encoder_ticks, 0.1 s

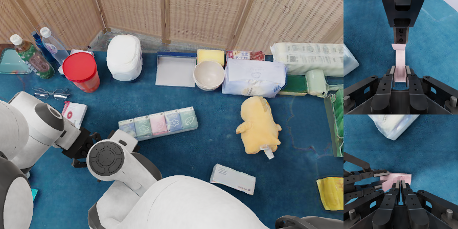R joints 35 24 15 -131 -11 166 36, 354 206 67, 9 19 -98, -38 -90 -21, 3. L joints -3 24 18 -136 -45 121 121, 378 258 25, -26 -58 -77, -91 41 0, 16. Camera 241 8 873, 36 3 -93, 11 -99 1
2444,2319,2219,552,1926,3937,2461,3,2012,2324,2255,496,1538,3427,3428,16

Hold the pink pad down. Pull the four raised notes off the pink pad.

2418,2293,2247,541,1949,3916,2443,0,2011,2323,2255,493,1539,3428,3428,0
